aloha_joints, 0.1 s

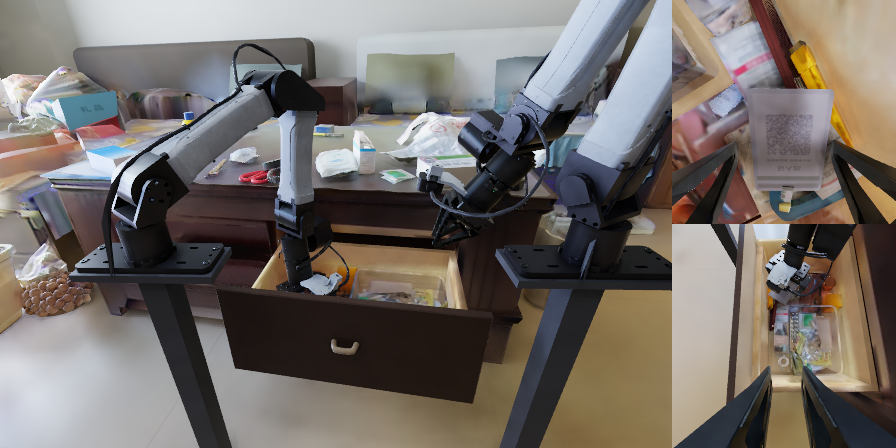R joints 28 80 12 -1 -28 -49, 144 -145 494, 7 56 -82, 99 -13 0, 33. L joints -36 157 59 2 14 91, 186 121 260, -23 -13 -96, -79 61 10, 97. Camera -408 1 801, 89 7 -45, 6 -100 -3
[-0.636, 2.746, 1.029, 0.034, 0.246, 1.590, 0.99, 0.485, 1.391, 0.215, -0.020, -0.484, -0.859, 0.33]

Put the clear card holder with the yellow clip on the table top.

[-0.634, 2.786, 1.032, 0.079, 0.276, 1.611, 0.99, 0.485, 1.391, 0.215, -0.020, -0.484, -0.859, 0.34]
